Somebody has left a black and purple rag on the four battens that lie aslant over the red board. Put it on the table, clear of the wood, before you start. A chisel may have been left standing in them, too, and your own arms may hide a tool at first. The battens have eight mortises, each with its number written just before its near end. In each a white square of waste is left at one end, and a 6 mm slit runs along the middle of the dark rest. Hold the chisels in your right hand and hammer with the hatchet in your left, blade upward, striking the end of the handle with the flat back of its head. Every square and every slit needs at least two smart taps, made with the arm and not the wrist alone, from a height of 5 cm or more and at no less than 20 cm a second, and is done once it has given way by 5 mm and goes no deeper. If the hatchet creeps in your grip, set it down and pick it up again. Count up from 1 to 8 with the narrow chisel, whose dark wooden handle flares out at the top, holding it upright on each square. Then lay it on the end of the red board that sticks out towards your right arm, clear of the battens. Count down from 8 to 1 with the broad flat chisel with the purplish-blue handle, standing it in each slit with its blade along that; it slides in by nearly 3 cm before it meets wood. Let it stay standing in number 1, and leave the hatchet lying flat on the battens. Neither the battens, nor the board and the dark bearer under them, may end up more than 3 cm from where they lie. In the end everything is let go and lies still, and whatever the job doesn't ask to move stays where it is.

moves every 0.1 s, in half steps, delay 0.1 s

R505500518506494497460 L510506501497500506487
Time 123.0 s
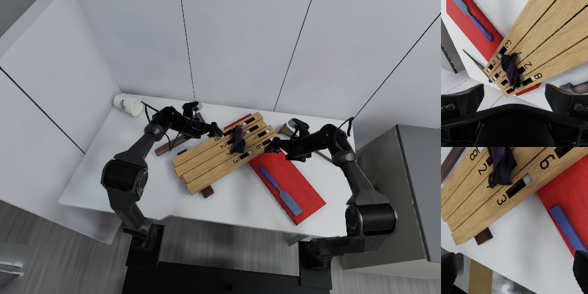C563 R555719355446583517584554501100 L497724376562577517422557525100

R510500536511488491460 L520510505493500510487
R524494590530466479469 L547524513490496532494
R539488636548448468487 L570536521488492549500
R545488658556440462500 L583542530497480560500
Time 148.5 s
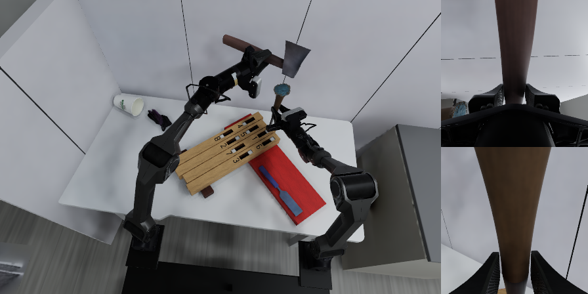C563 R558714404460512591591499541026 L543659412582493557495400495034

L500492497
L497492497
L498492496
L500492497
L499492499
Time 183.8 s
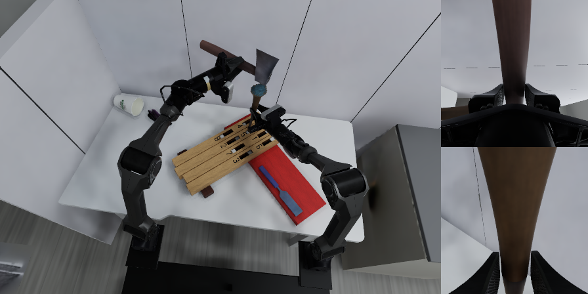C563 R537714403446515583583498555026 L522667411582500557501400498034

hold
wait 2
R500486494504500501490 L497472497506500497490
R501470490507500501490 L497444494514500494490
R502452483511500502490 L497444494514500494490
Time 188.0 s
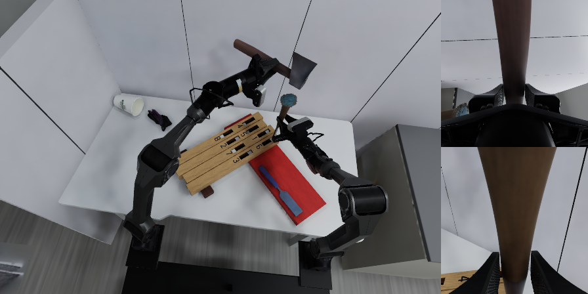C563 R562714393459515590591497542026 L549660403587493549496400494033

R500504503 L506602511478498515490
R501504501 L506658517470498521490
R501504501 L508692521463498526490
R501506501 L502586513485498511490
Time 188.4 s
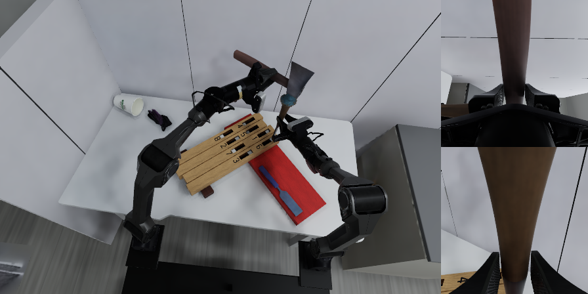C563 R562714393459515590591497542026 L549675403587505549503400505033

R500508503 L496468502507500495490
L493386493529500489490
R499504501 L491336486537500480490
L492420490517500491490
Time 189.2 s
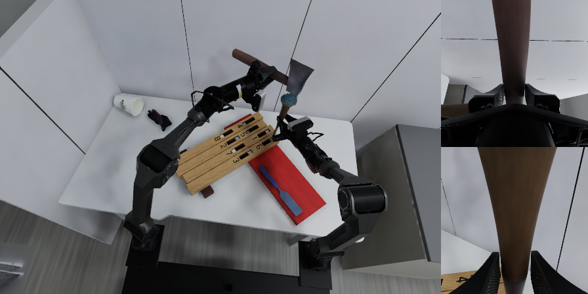C563 R563715394460515590591498541026 L549673403586504551502400505034

R500506500 L500478500507500498490
L492380490534502490490
L489328485542502481490
L494412489519502491490
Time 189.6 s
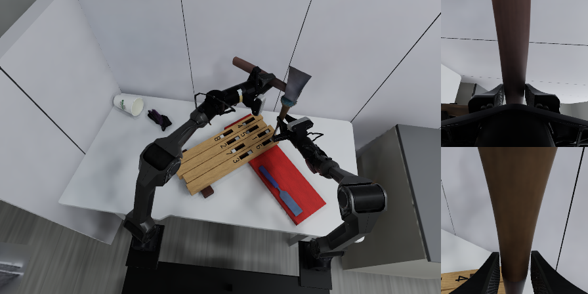C563 R563715394460515590591497541026 L549676405586505551503400506034

L497520494496502504490
L506636505474502520490
L514718518462502530490
R500496500 L509614511482502516490
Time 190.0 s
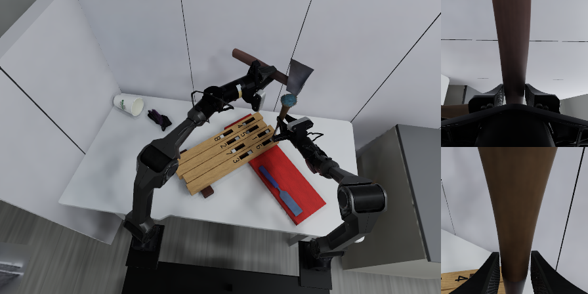C563 R563715394460515590591497541026 L548673404586504551502400505034

R500492497 L500476500507502498490
R498492496 L495404490528502493490
R498490496 L495380487529502489490
R500490497 L495404487521502489490
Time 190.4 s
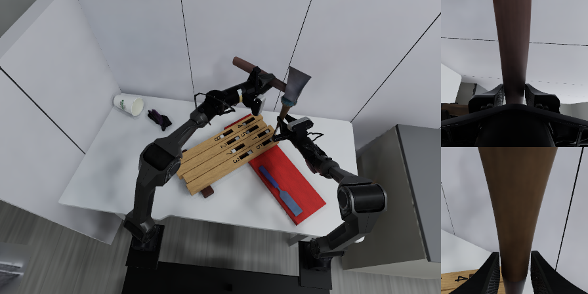C563 R563715394460515590591498541026 L549677405586506551503400507034

R500492497 L495440487512502492490
R498492496 L497474492506502497490
R500492497 L501494496
R498492496
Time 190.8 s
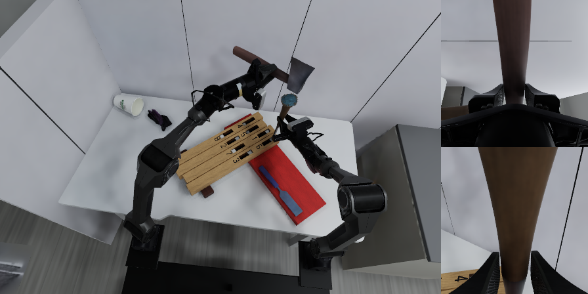C563 R563715394460515590591498541026 L548667404586499551499400500033

R500492497
R499494499
R499496499
hold
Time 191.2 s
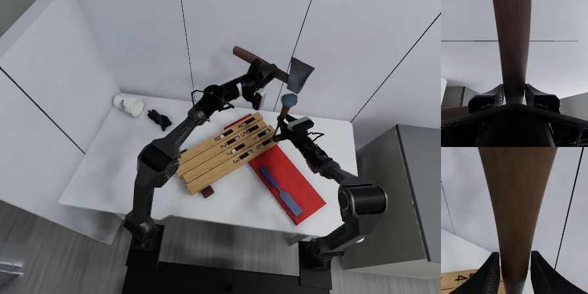C563 R563715393460516590591497541026 L548667404586499551499400500033

hold
hold
R500484494504500501490 L499472499507500498490
R499468489510498501490 L497444497512500492490
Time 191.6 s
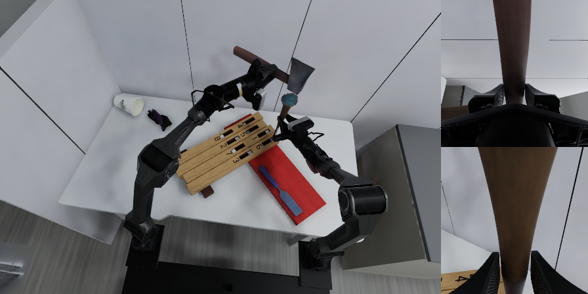C563 R563714393460515590591497541026 L549667404586499551499400499033

R499452480513498501490 L496446496511500491490
R500444476514498502490 L496458496507500493490
R478460474510492501490 L476474494504502498490
R456478474504486501490 L456482489504504501490
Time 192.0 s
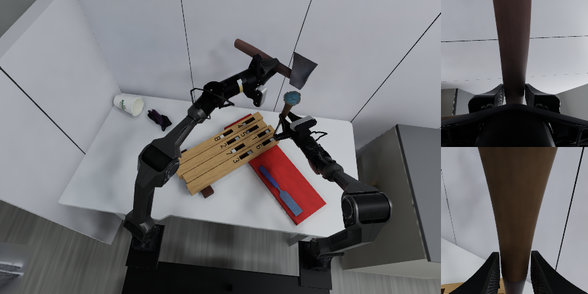C563 R563706391459509591591495541026 L549660403587493550496400493033

R418496465500474500490 L421486479506508505490
R391506460499464499490 L394486474507510507490
R370508452499458499490 L374488469509512508490
R360504451500454497490 L365490464507512507490
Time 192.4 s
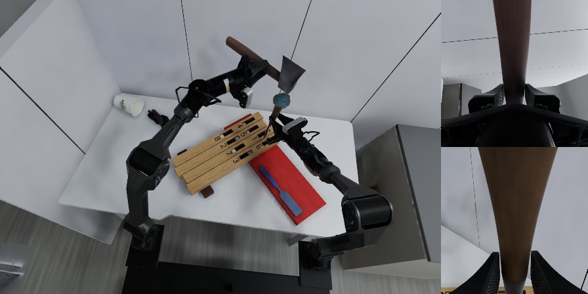C563 R550704385446508584584494554026 L537657398590495543499401489033

R362512458499456499490 L372500462507512507490
R370522465497458497490 L382510463506510505490
R398530475494468497490 L412520471500508503490
R423534484494476497490 L435526482497504500490
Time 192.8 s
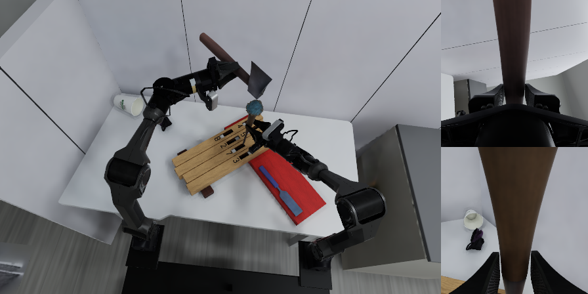C563 R528706378428510568568493573026 L515654392593496537503402482033

R457522493494486500490 L466524496493502499490
R477512498497494500490 L483520506491500498490
R489504501 L492516512491498495490
R493502502 L494514513490496493490
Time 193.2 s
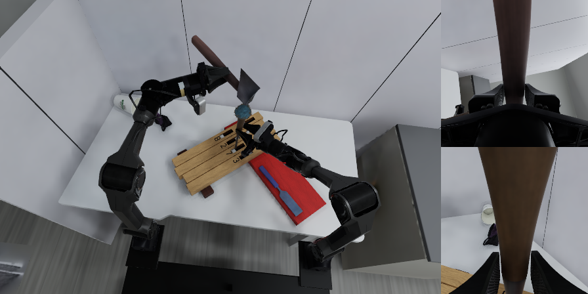C563 R521709377423513562562494578026 L510656389594498534505402480033

R494504503 L492512515490496493490
R497504503 L494512516490496493490
R497504503 L495510514491496495490
L496508513494496495490
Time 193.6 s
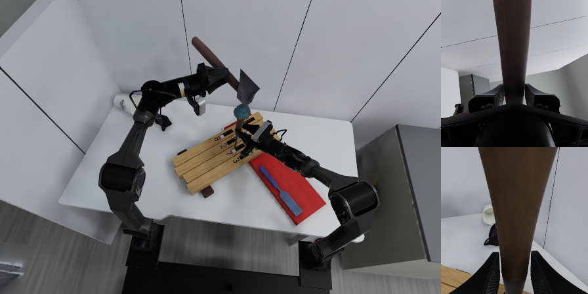C563 R520709377423513562562494578026 L510656388594497534504402481033

L496506510496498496490
L499506507
L500504506
L502504504
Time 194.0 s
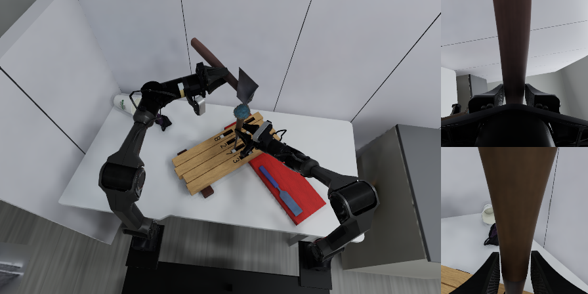C563 R520710377423513562562495578026 L509657389594496534502401484033

hold
hold
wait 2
R499510501
R496518504496500499490
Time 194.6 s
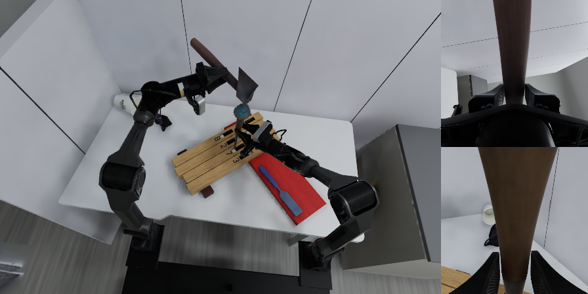C563 R520710377423513562562495578026 L509657390594496535502401484033

R496522507 L501498499499500499490
R497524506494500497490
R499520507
R500514506
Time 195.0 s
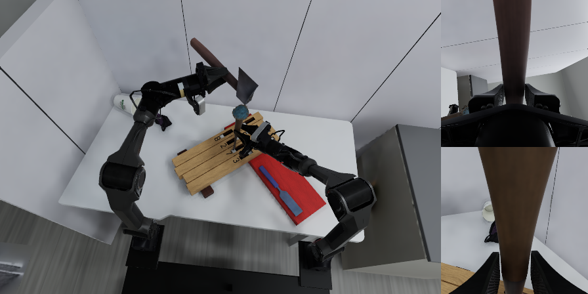C563 R520713378423515562562496578026 L509657390594496535502401484033

R502508504 L504556504482498502490
R501504501 L506614511465500506490
L505676518450500511490
L505712521441500514490
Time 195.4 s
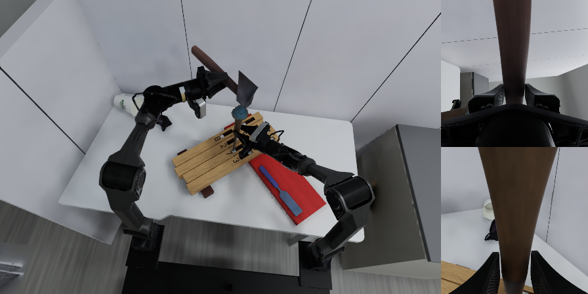C563 R519714378423515561562497579026 L510667391593501536503400495033

R503504503 L500590508475500507490
R502506504499500499490 L500452492514502499490
L498364476550504499490
R501502501 L496310466562504494490
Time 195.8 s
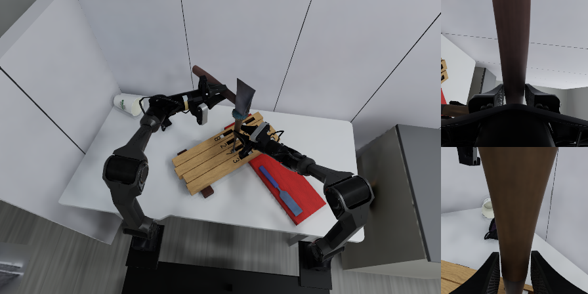C563 R519715379423516562562497578026 L509680394592508538505401510034

L500408470528506496490
L503530481492508503490
L507660501458508510490
L509740517436506517490
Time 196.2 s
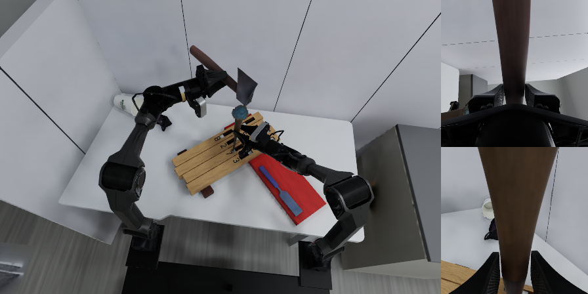C563 R519715379423516562562497578026 L509666391592500538502400496034

L505614507472504510490
L501452487517504502490
R500500500 L500500500500500500490
L500500500500500500490
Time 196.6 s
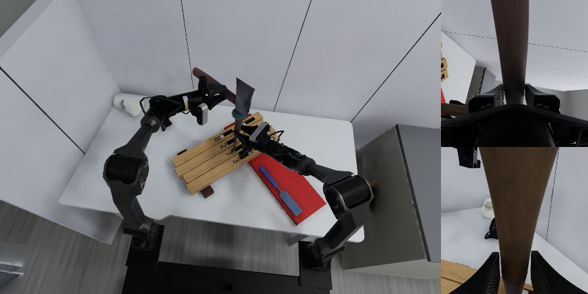C563 R519716379423516561562498579026 L509682394592509539504401514034

L501508496494502497490
L503506494
L505502488
R501498499 L508464480513510501490
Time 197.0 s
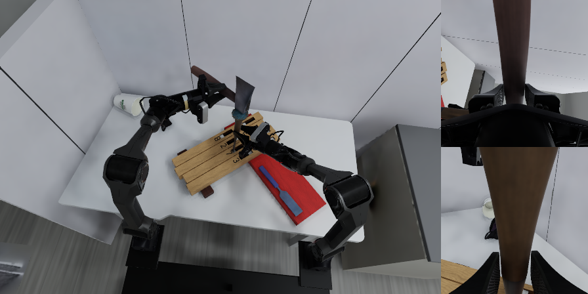C563 R519716379422516561562497579026 L509683396591509541503401515034

R501492496 L509430473525512499490
R501492496 L508400464535512500490
R501492496 L509380454542514498490
R501494496 L509374446545516498490
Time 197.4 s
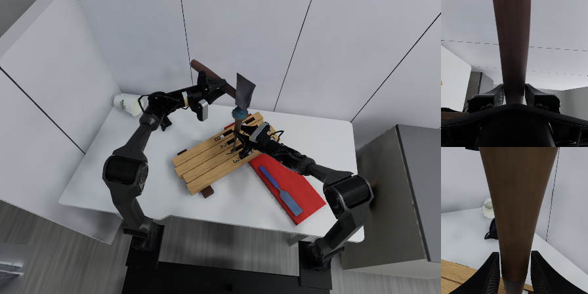C563 R519715379422516561562497579026 L509675396591505541503400506034

R501494496 L509378440545516501490
R501496496 L508418450531514501490
R501496496 L505456464519510503490
R501502499 L508548485490508508490
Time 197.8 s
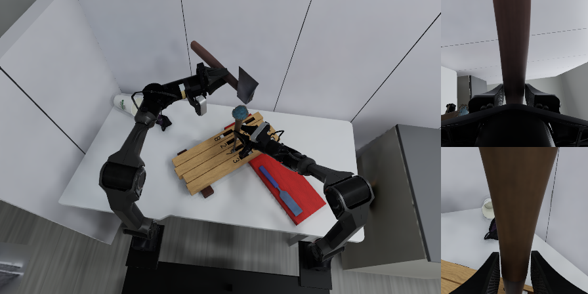C563 R520715378423515561562496579026 L510658390593496537501401487034

R500508500 L507626504469506513490
R497510500 L508696512450504516490
R499508499 L509738517439506520490
R499504499 L506600503476504511490
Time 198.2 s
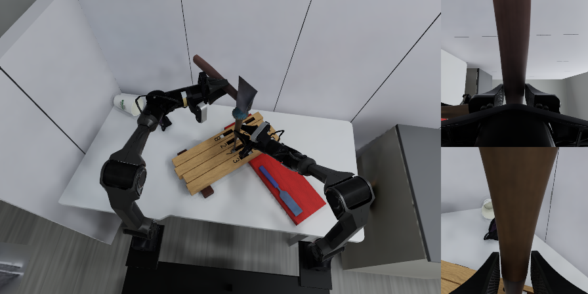C563 R520715378423516562562496579026 L510676391593506535505400505034

R500500497 L501442484520504499490
R497492497503498503490 L499390475545506504490
R497492497 L497364470550506499490
R497494497 L500394470534506496490
